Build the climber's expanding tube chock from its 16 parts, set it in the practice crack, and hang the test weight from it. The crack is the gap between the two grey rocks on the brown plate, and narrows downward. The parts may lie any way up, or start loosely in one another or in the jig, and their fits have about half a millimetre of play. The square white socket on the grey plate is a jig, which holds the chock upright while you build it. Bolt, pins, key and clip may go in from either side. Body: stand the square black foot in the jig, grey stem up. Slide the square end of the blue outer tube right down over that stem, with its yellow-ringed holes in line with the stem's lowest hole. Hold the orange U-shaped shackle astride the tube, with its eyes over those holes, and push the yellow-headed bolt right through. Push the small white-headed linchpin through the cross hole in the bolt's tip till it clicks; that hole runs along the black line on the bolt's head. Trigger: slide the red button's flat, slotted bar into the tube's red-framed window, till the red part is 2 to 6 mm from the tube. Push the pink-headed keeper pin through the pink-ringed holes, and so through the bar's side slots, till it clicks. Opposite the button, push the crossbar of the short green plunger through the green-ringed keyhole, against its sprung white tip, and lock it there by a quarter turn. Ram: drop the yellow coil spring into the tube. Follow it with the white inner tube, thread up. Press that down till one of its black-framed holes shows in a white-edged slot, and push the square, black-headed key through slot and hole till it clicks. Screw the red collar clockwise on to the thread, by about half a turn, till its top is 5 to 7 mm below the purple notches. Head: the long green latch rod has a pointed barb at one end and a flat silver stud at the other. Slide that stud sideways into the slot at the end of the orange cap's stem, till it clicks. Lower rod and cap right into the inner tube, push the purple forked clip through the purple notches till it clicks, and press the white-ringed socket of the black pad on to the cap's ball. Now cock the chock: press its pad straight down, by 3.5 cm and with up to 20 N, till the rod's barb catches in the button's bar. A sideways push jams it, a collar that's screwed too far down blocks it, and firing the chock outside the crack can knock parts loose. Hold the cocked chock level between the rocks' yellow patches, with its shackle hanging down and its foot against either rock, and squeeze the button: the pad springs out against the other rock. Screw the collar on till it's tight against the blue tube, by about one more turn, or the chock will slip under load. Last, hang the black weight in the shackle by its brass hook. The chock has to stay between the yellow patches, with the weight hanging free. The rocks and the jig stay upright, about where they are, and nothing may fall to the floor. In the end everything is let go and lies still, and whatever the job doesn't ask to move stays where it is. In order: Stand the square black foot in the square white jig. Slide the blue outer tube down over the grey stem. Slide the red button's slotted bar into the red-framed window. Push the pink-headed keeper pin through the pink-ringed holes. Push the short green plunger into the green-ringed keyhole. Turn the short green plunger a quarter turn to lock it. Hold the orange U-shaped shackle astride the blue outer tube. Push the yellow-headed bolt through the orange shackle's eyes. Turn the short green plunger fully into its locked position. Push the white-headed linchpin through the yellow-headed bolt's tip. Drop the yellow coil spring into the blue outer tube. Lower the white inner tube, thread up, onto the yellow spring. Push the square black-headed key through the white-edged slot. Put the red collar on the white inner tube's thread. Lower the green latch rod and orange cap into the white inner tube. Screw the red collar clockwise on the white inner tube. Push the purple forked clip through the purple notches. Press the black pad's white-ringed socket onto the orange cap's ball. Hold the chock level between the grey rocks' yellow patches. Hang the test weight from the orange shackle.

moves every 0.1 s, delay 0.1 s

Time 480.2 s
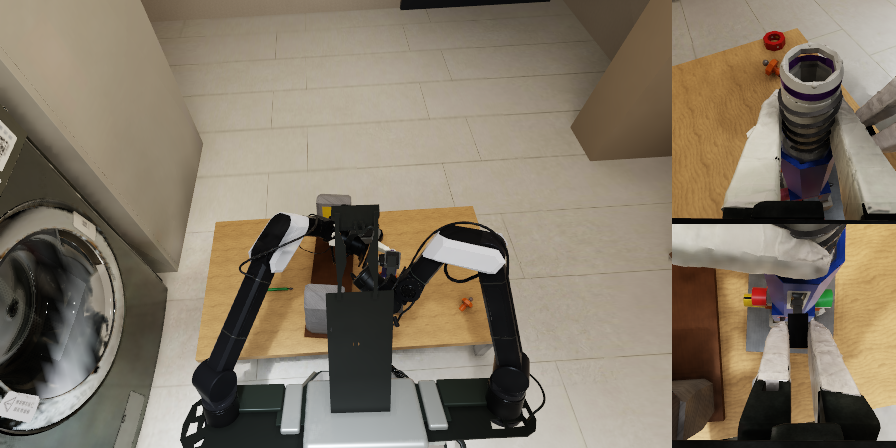C556 R529747367511575566599498487012 L533736376591521464463502407030

R503497512502504501490
R503497511503504502490
R503497511503504501490
R503497511503505501490
R502497511503505501490
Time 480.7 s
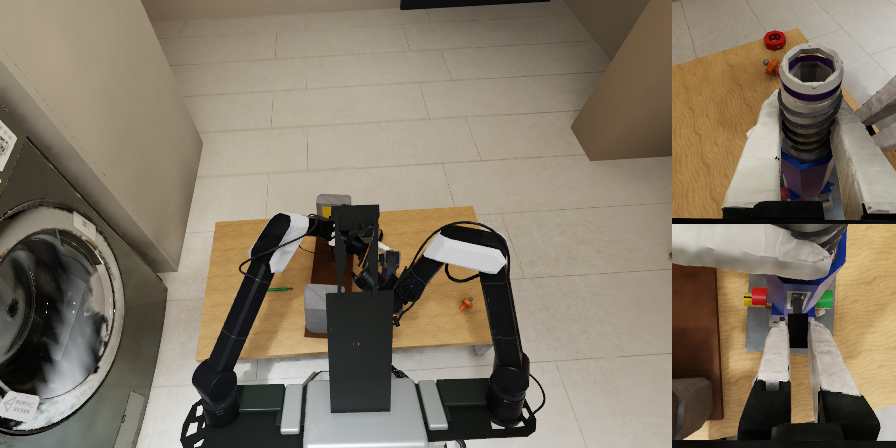C556 R529747368510575566599497488012 L533736376591521465463502407030

R503497511503505501490
R503497511503505501490
R502497511503504501490
R503497511503504501490
R503497511503505501490
R503497511503505501490
R503497511503505501490
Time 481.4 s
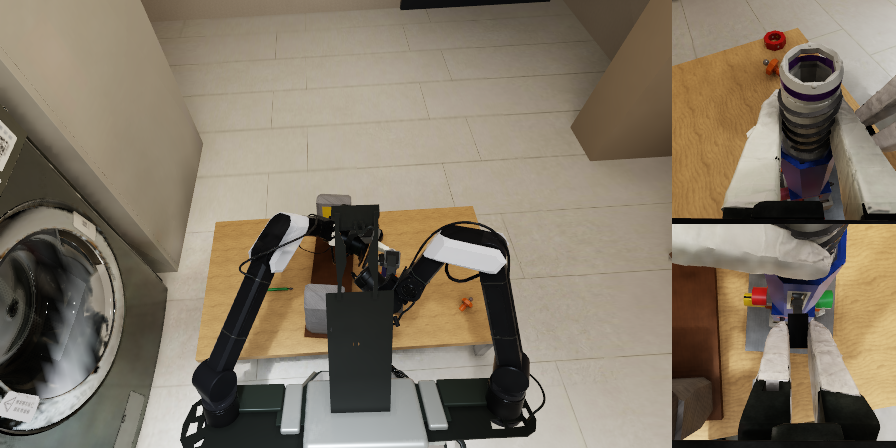C556 R529747368510575566599497488011 L533736377591521465463502407030

R502497511503505501490
R502497509503505501490
R502497506503504501490
R501497504503504501490
R501497501503504501490
R500497500502503500490
R500497498
